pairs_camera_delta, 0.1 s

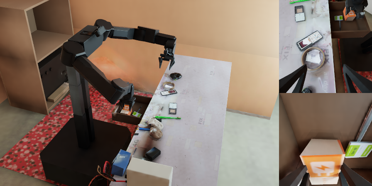R -88 114 1982, -6 90 42, 95 17 -24, 47. L 184 -183 2105, -25 96 -15, -94 -20 28, 68. Camera 1167, 0 -83 -56

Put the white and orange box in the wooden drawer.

R: position x=+0 y=+0 z=+0 grip=-42 | L: position x=+0 y=+1 z=+0 rotation rx=-0.1 ry=-0.1 rz=+0.0 grip=+1
